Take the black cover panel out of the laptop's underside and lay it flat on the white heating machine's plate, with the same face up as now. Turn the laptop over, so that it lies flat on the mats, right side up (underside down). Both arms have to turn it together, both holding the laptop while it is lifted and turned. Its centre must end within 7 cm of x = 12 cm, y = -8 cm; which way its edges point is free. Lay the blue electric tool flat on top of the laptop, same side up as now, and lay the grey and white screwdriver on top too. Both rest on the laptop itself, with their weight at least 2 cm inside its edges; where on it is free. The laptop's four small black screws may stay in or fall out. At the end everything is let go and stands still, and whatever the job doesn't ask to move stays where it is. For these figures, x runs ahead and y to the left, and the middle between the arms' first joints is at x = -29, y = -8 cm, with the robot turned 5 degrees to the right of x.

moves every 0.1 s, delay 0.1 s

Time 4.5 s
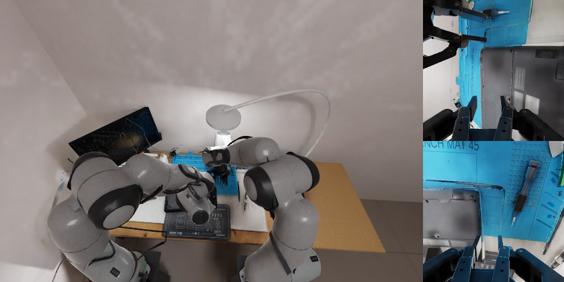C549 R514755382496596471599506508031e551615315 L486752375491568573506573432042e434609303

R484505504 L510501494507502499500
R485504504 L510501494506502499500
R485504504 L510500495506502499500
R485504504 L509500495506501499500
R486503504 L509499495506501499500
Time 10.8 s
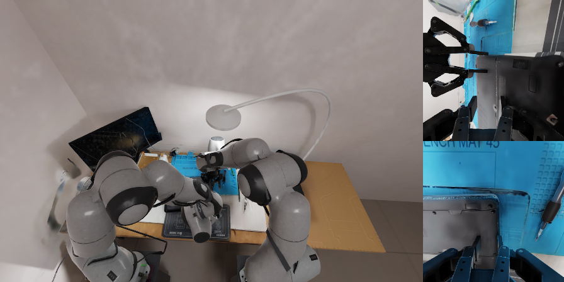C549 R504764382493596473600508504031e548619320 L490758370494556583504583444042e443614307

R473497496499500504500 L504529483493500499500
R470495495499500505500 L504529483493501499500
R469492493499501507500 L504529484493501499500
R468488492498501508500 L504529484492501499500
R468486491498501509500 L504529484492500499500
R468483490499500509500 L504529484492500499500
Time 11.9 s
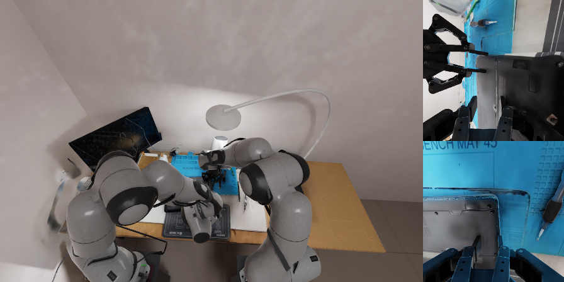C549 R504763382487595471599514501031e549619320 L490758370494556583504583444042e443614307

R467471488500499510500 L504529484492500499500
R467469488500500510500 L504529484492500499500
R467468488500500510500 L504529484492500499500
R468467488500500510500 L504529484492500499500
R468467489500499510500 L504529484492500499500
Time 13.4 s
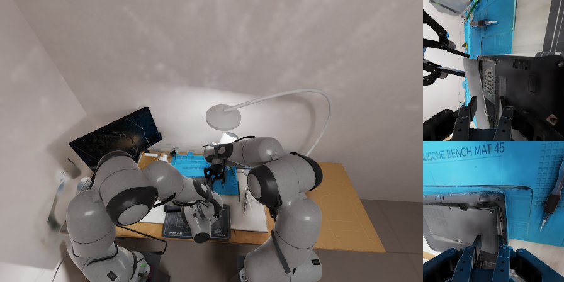C549 R503753383471592472596529496031e554615315 L490758370494556583504583444042e443614307

R480483491500497505500 L504529484492500499500
R480484491500497505500 L504529484492500499500
R480485491500497504500 L504529484492500499500
R480485491499497504500 L504529484492500499500
R480486491499497504500 L504529484492500499500
R480486491499497504500 L504529484492500499500
R480486491499497504500 L504525486492500499500
R480486491500497504500 L503520488492500499500
R480486491500497504500 L502513491492500499500
R480486491500497504500 L501506494492500499500
R480486491500497504500 L500501499492500498500
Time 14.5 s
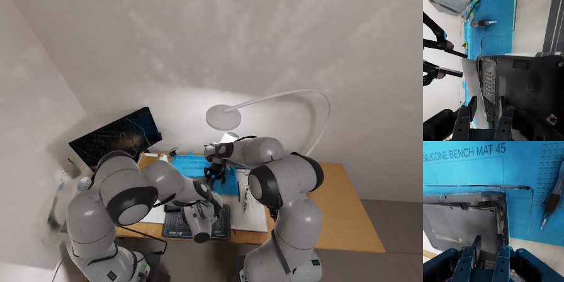C549 R503752383471592472596529496031e554614315 L490758370494556582504583444042e442614307

R480486491500497504500 L499496504493500497500
R480486491500497504500 L498496509495500495500
R481486491499497504500 L496495515496501493500
R481486491499497504500 L494498519497500491500
R481487491499497504500 L492501522498499489500
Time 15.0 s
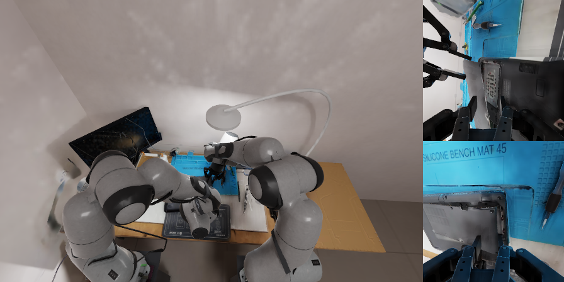C549 R503752383471592472596529496031e554614315 L491757373498559581508581441042e440613307

R481487491499497504500 L492502520498498490500
R481487492499497504500 L493504517498499491500
R481487491499497504500 L495505510497499493494
R481487492499498504500 L497506506497499495494
R481487492499497504500 L498508501497499497486
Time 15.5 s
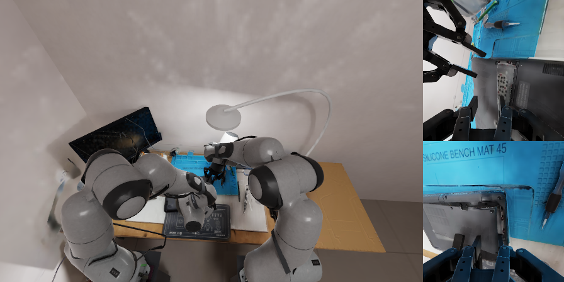C549 R503752383471592472596529496031e554614315 L489757379504558581518579442036e438613309

R482487491499497504500 L498507501498499498491
R485488492499497504500 L498506501500499499484
R488489493499498504500 L498504501501499500491
R495488495499498504500 L498502501502499502480
R505489498500497503500 L498501499502499502487
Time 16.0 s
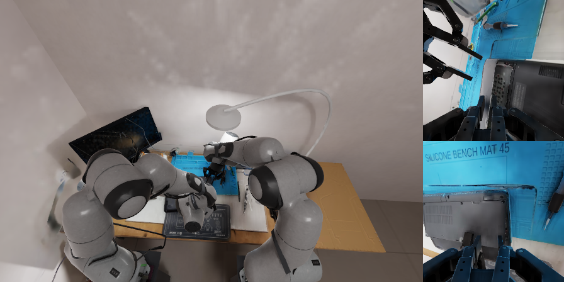C549 R501752382469591472595531496031e554614315 L490757379505558581519579442015e438613310

R519485502500497502500 L498498499502498504487
R527481504500497502500 L498496498502498505490
R532473503 L498492497501498507492
R534465501 L498487497501498508493
R539460500 L497479496500497510495
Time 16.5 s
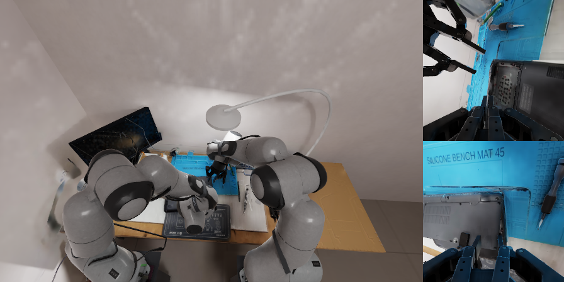C549 R507749384468591473594532496031e556613313 L490754380502552585515584448004e439612308

R544457499 L496471495500497511500
R549461500499500499500 L492461499501494512500
R553465500499503498500 L487453503503492512500
R549474500499508497500 L479453507503486511496
R543480499498512496500 L473456510503482509496
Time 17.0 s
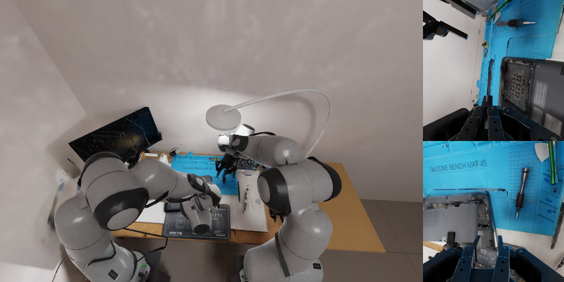C549 R522738388466590474594533491031e560609308 L489743381490549587511587452004e437609302

R535486497497517495500 L467463512503478508496
R528489495497520494500 L464469513502475507496
R524491496497522494500 L463474513502473506496
R523492498498523494500 L464477513501472506496
R523492499498524495500 L465479514501472505496
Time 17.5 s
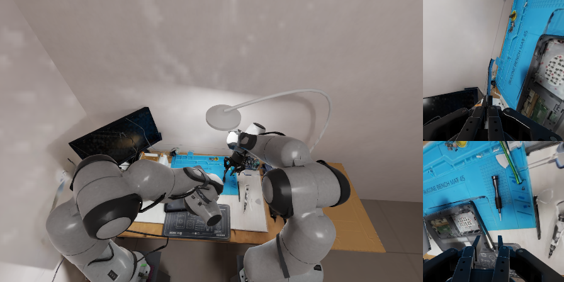C549 R531737390466592479591526467031e562608305 L476729386462541583519591464003e436608299

R523492500498525495500 L465482514500472505496
R523492500499525495500 L465485515499471505496
R523492500499525495500 L464487516499471505496
R521492499499526495500 L463491516498472504496
R519492498498526494500 L461495516498473504496
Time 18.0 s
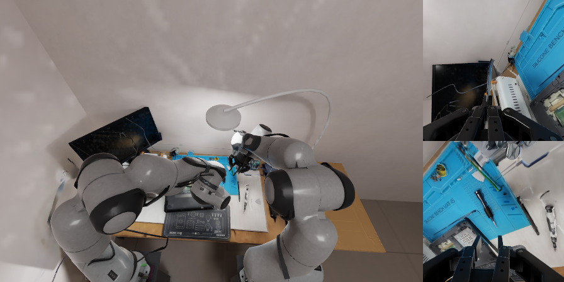C549 R538738393466593487577520440031e563607303 L464720392435534568526594479003e437610303

R516492496498526494507 L457502515498475503496
R513493495498526494507 L454507515498477503496
R510493493499519496505 L464511510497483502496
R508493492499518496507 L463514509498484501496
R507494492499518495507 L461516507499485500496
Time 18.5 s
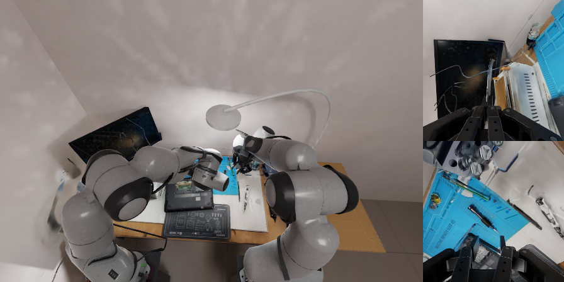C549 R542738395469595494557514419038e563606301 L449719399421530553527595487003e438613310

R506493492499517496507 L465514505499486500496
R505494491499518495507 L461515507499486500496
R506494491499519495507 L458516508500485500496
R506494490499516495506 L462515506499486500496
R507494490499517494508 L460516507500486500496
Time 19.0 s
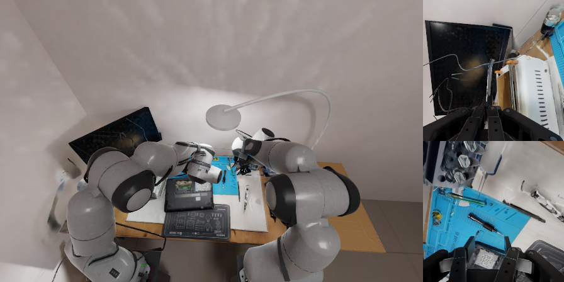C549 R543739395472596499537510408052e562605299 L436722403414528543528596494003e438616315

R508494491499518494508 L458516508500485500496
R508494491499516494508 L463514506500487500496
R507494491499515495507 L464514506500487500496
R507494491499514495506 L468513505500488500496
R507494491499513495505 L472512505499489500496
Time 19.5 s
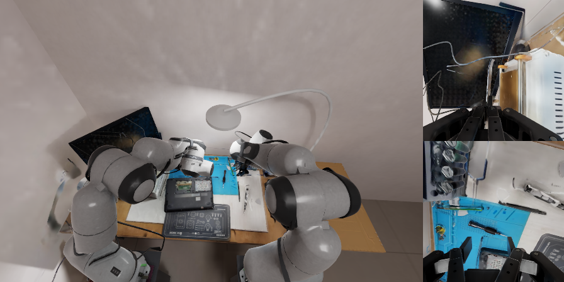C549 R543739395476597503517507402066e562605297 L422725406409526533527596500003e436618320

R507494491500511495500 L476512504499490500496
R507494491500507496500 L483510502499492499496
R507493491500506497500 L485509500499492499496
R507493491500505497500 L487508500498493499496
R507493492500504497500 L487508499498493499496
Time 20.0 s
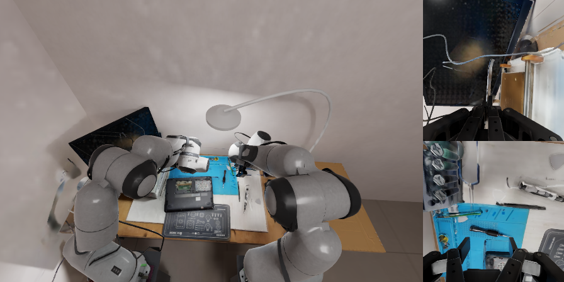C549 R544740395479598504505505400066e561604297 L416726409407525529527596504003e436621323

R506493492500504497500 L486508499498493499496
R506493492500504497500 L486509499498493499496
R506493492500504497500 L486509499498493499496
R506493491500503497500 L488509498498493499496
R506493491500501497500 L491508497498494499496
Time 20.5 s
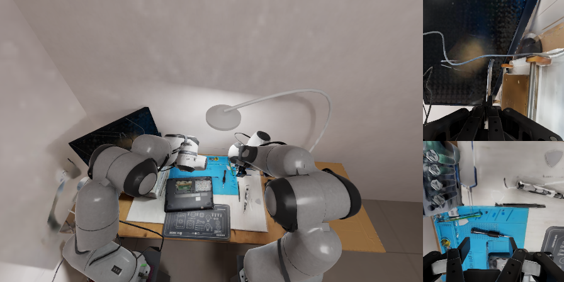C549 R544740395480598505499505400066e561604296 L413727410406524526526596505003e435621324

R506493492 L493507496498494499496
R505493492 L495507496498495499496
R505493492 L496506496497495499496
R505493492 L496506496497495499496
R505493492 L496506496497495499496
R506493492 L496506495497495499496
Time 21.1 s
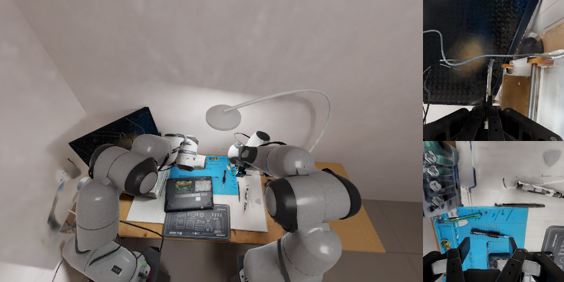C549 R544740395481598505499504400066e561604296 L413727410406524525526596506003e435622325

R505493493 L495506495497496499496
R503494494 L495506495497496499496
R502496495 L495506495497496499496
R501498496 L495506495497496499496
R501499496 L495506495497496499496
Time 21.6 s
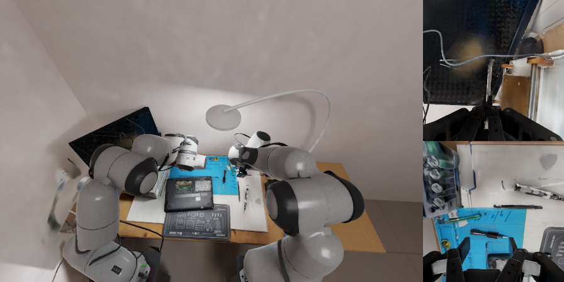C549 R545738393482598505499505400066e561604294 L412728410406524524527596506003e435622325

R501499497 L496505496497496499496
R501499498 L497503499498497500496
R501498498
R501498499
R501498498
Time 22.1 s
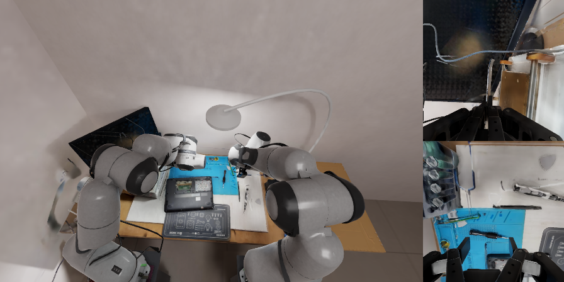C549 R545738393482598505499505400066e561604294 L411729409406525521527596506003e435623326

R501499498
R500499498
hold
hold
hold
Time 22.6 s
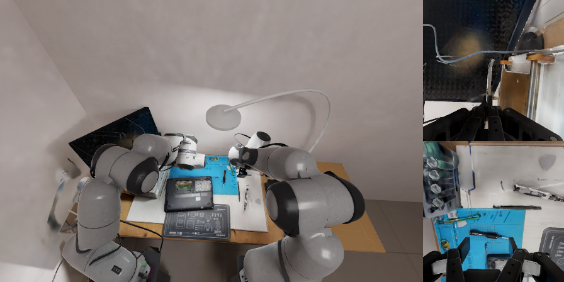C549 R545738393482598505499505400066e561603294 L411729409405525521527596505003e435623326

hold
hold
L501502499500501500496
L502505498500502501496
L503508497500503502496
L504511496500504503496
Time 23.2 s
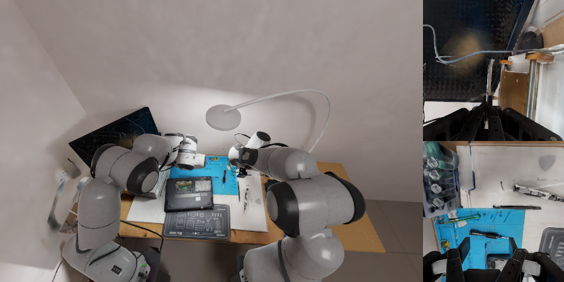C549 R545738393482598505500505400066e561603293 L411730409405525520526596504003e436624327

L504511496501505504496
L504511496502505504496
L503508498503505504496
L502506499504505504496
L501504501504505502496
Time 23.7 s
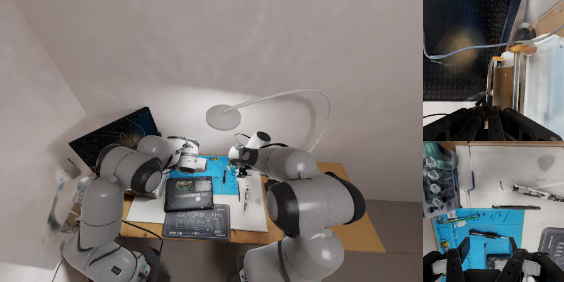C549 R545738393482598505500505400066e561603293 L413734407405523521524597501003e438626328

L500503502504504500496
L499501503504504497514
L499501503504504493500
L498502503503504487513
L497501502503503482500
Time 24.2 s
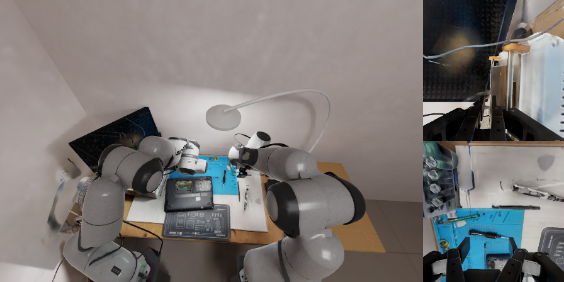C549 R545738392482598505500505400066e561603293 L413736407406525522526597501017e437625328

L496500499502503478500
L497501495500502476500
L500501491499502476506
L503501489498503478506
L507502488499503481505
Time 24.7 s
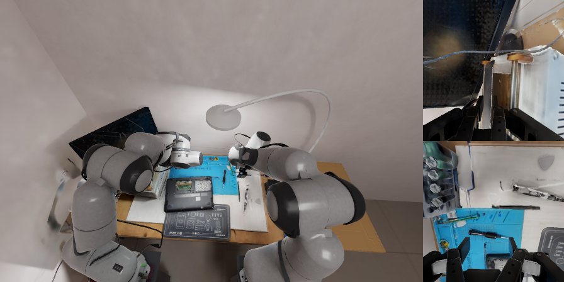C549 R545738392482598505500505400066e561603293 L412736410414546522547588501024e431619323

L510503487499503484500
L513502487499503488500
L515502487499502489500
L518499488499502489500
L519497488499502488500
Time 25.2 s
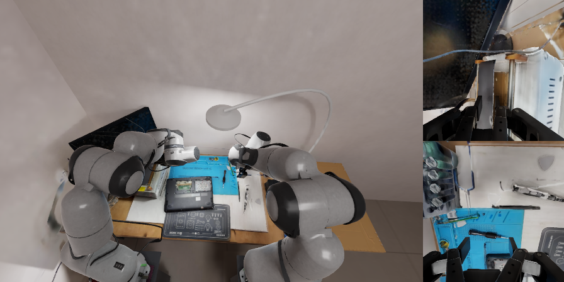C549 R545738392482598505500505400066e561603293 L415737409421557521559581499025e427614319

L520491488499502485505
L521487488499502482505
L520482488499501480500
L517478487500501479500
L513480485503497480500
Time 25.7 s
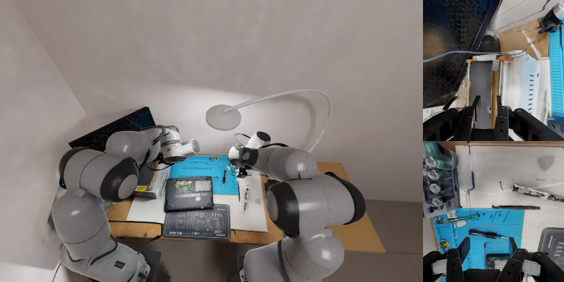C549 R545738392482598505500505400066e561603293 L423734408433572519573569498030e424611313

L511483482505493482500
L508490478507487484500
L508497476508483487500
L507502476510480488500
L507505476512477489500
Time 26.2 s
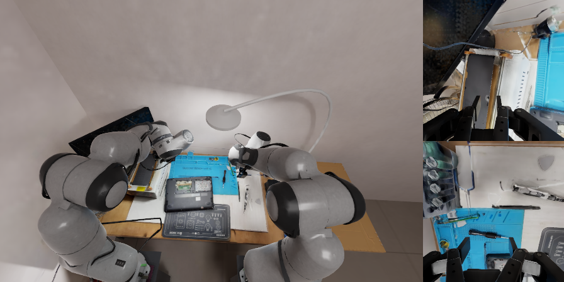C549 R545738393482598505500505400066e561603293 L425730404444582512583555513030e421607306

L507506477513475489494
L506505477513474490494
L505503477513474490495
L505503478513474490500
L505502478514474490500
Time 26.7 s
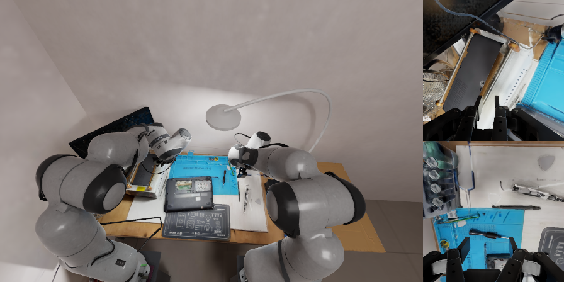C549 R545738393482598505500505400066e561603293 L428732398450587505579543544023e420606304

L504502478514473490500
L504502477514473490500
L503502477514473490500
R496503500 L503502477514473490495
R493505500 L502502477513473491495
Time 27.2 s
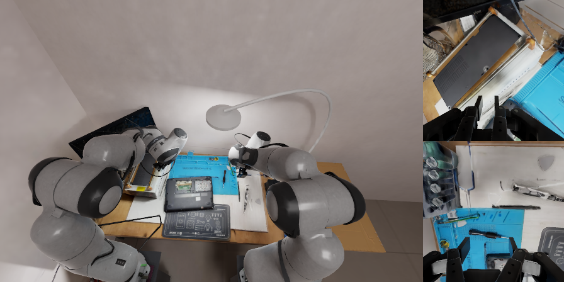C549 R545738393482598505500505400066e561603293 L430734392459591501565528571021e419605301

R485510499 L502502477513473491495
R478516498 L502502478514472491500
R470522497 L502502478514472491500
R465527498 L502502477514472491500
R462530498 L502501477514472490500
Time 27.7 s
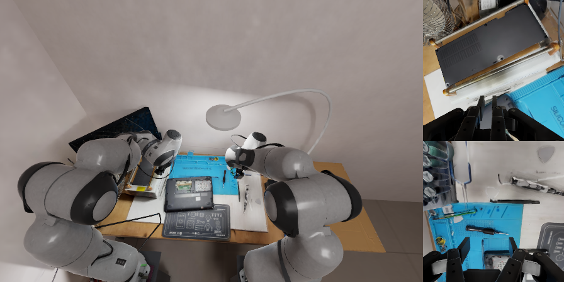C549 R540740391482598503500503400066e560604295 L432736387468595500543515589016e418603297

R462531498 L502501477514472490500
R463531498 L502501477513472491500
R463530499 L501501477513472491500
R465529499 L501502478513473491495
R467529500 L501504478513473491495
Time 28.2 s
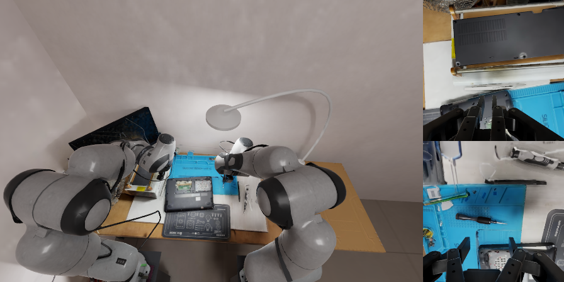C549 R525750389483598503501503400066e556607302 L434738381479598503510500599015e416602291

R471528502 L498514479512476493495
R474528504 L496523480511479494500
R480525505 L493533483508485496500
R484522506 L492536487506490497500
R488518506 L492536491505494499500
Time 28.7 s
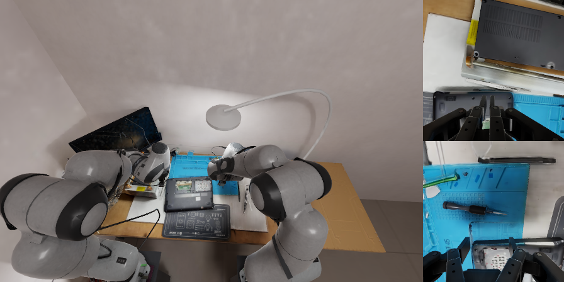C549 R517757388483598503500503400066e553610307 L434746376485599507488491599010e416601290

R490515506 L494533495504496499500
R491512505 L496528496503497499500
R492511505 L497523497503497499500
R492510504 L497519497503498500500
R493509504 L498515498503498500500
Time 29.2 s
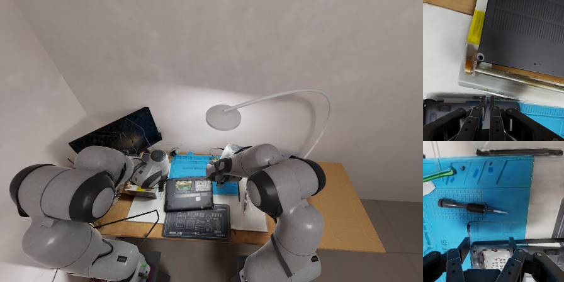C549 R515760389483598503500503400066e552611310 L431756375485599507486490599010e416603298

R493509504 L499513498503498499500
R493508504 L499511499503498499500
R493508504 L499511500503498499500
R493508504 L499510500503499499500
R494508504 L500508500503499499500
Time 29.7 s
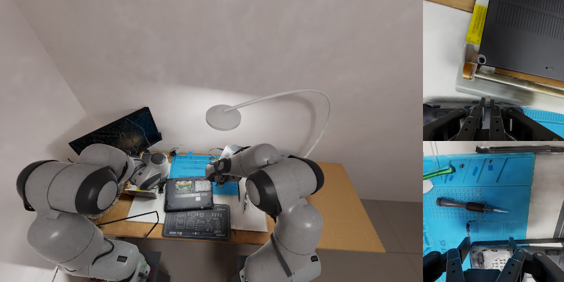C549 R515761389483598503500503400066e552612311 L431760375485599507485490598010e416604302

R495507504 L501505500503499499500
R495507504 L502503501503498499500
R495506504 L502501501503498499500
R495506504 L502501501503498500500
R495506503 L502501501503499500500
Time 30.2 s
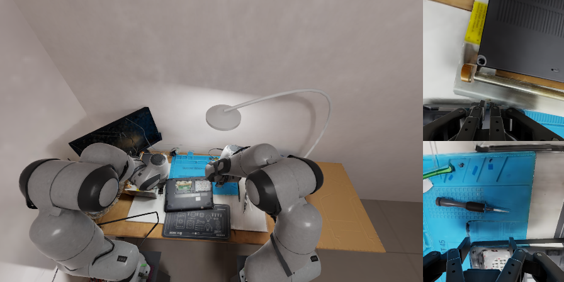C549 R515761389483598503500503400066e551612311 L430761375485599507485490598010e416605303

R495506503 L502501500503499500500
R495506503 L502501500503499499500
R495506503 L502501500503498499500
R495506503 L502501500503498499500
R496506502 L502501500503499499500
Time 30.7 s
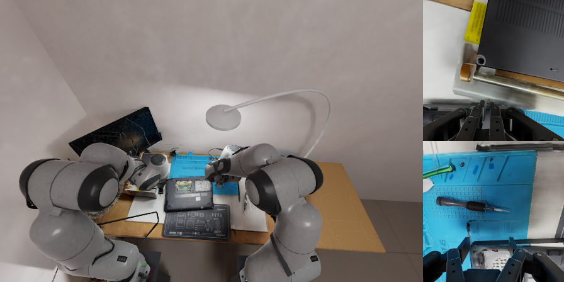C549 R514761389483598504500504400066e551612312 L430761375485599508485490598010e416605303

R498504502 L502501500
R500502501 L502501500
L502501499
R501498501 L502501499
R501498501 L501501498
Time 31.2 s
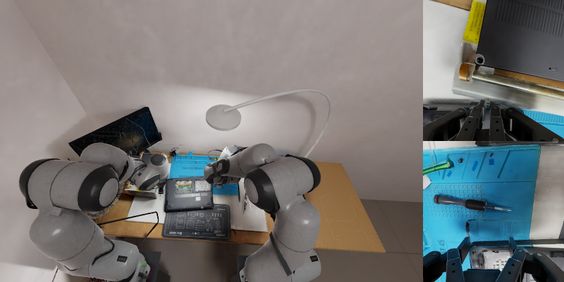C549 R513763390483598505500505400066e551613313 L431761375485599509486489598010e416605303

R501498501 L501501498
R501498501 L501501498
R501498501 L501501498
R501498501 L501501497
R501499500 L501501497
R501499500 L501501497
L500501497
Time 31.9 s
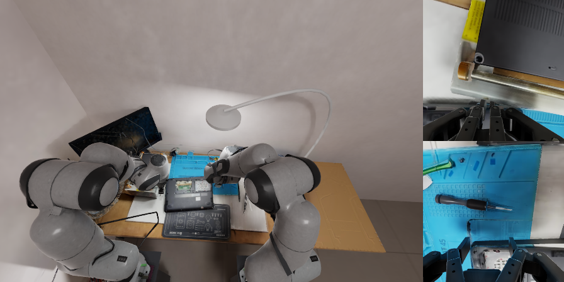C549 R513763390483598505500505400066e551613313 L431761375485598509485488598010e415605304

L500500497
L500500497
R501504499 L500505497
R501509499 L500510497
R501513499 L501513496
R500515500 L501515496
R500515500 L502514497
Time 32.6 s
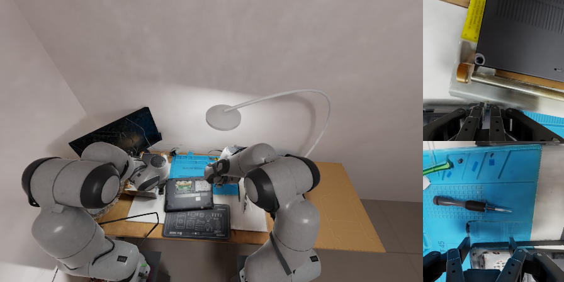C549 R513765390483598505499505400066e551614314 L431763375485598510485488598010e415606306

R500512501 L501511499
R499510501 L501510500
R499510502 L501509501
R499511502 L501510501
R500509502 L500508501
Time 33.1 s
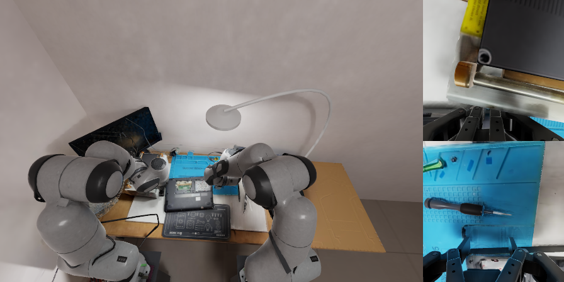C549 R513768389483598505499504400066e550616316 L431767374486599510485488598010e416608309

R500507502 L500506501
R500504502 L500504501
R500502501
R500502501
hold
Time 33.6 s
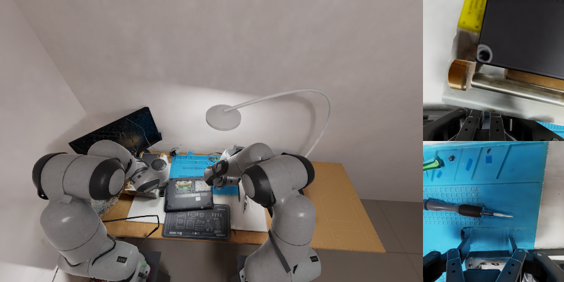C549 R513770390483598505499504400066e550617318 L431768374486599510485488598010e416608311

hold
hold
R498501500 L501500500500499498500
R496501500 L502500500501499496500
R494501500 L503500500501499494500
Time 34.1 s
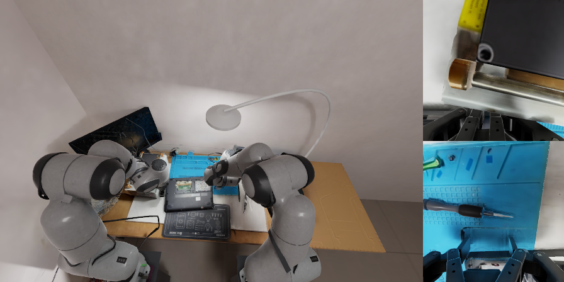C549 R513770390483598505499505400066e550617318 L431768375486599510484487598010e416609311

R492500499 L504501499501499493500
R491500499 L505501497500499492500
R491500498 L506501496500500492500
R491501498 L507500495500502492500
R491501498 L507500495500502493500
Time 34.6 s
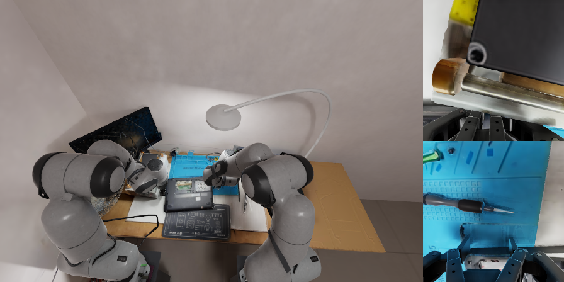C549 R511770390482598505500505400066e550617318 L433769377494599512481487597010e415609313

R490501497 L508499495500502493500
R488501497 L510499495500502493500
R484500496 L514499496500501493500
R481500495 L519499498501500494500
R476499493 L524498499501500495500
